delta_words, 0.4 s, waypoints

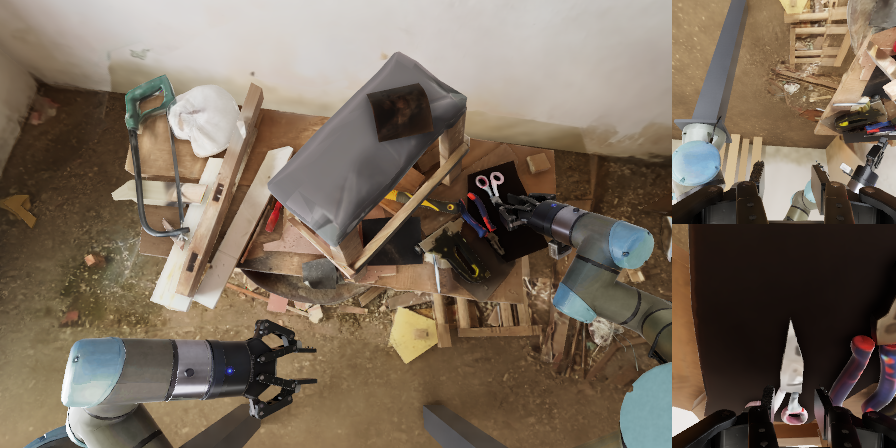R 407 927 309, -34 78 53, -87 -6 -48, 36. L -48 676 -47, 79 62 -1, 1 1 100, 41. Camera 977, 0 96 27, 100 0 0

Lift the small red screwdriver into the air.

R up 10 away 1 tipaway 0 close 1 L right 0 tipaway 0 open 1
